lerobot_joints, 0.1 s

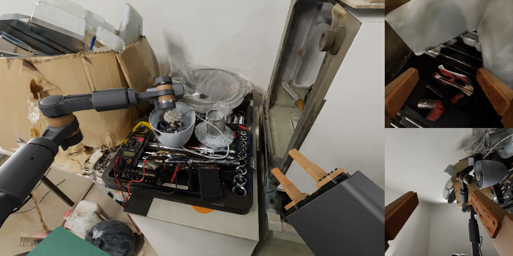R joints 5 78 120 129 -62 -94 49, 374 -36 232, 61 77 18, -5 26 -96, 49. L joints -7 64 3 -78 -40 85 -93, 734 443 49, 59 43 -69, 58 -81 -1, 57. Base. Head 24 44. Camera 140 23 506, 66 34 -67, 39 -92 -7
{"right_j1.pos": 5.0, "right_j2.pos": 77.6, "right_j3.pos": 120.4, "right_j4.pos": 129.4, "right_j5.pos": -62.3, "right_j6.pos": -94.5, "right_j7.pos": 48.6, "right_grip.pos": 68, "left_j1.pos": -6.6, "left_j2.pos": 64.0, "left_j3.pos": 3.1, "left_j4.pos": -77.7, "left_j5.pos": -40.1, "left_j6.pos": 84.6, "left_j7.pos": -92.6, "left_grip.pos": 80, "forward.pos": 0.0, "left.pos": 0.0, "turn_left.pos": 0.0, "pan.pos": 24.1, "tilt.pos": 43.6}

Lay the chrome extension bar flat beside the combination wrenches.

{"right_j1.pos": 5.0, "right_j2.pos": 77.6, "right_j3.pos": 120.4, "right_j4.pos": 129.4, "right_j5.pos": -62.3, "right_j6.pos": -94.5, "right_j7.pos": 48.6, "right_grip.pos": 70, "left_j1.pos": -7.4, "left_j2.pos": 65.5, "left_j3.pos": 2.6, "left_j4.pos": -77.7, "left_j5.pos": -41.4, "left_j6.pos": 88.1, "left_j7.pos": -94.0, "left_grip.pos": 80, "forward.pos": 0.0, "left.pos": 0.0, "turn_left.pos": 0.0, "pan.pos": 24.0, "tilt.pos": 43.5}
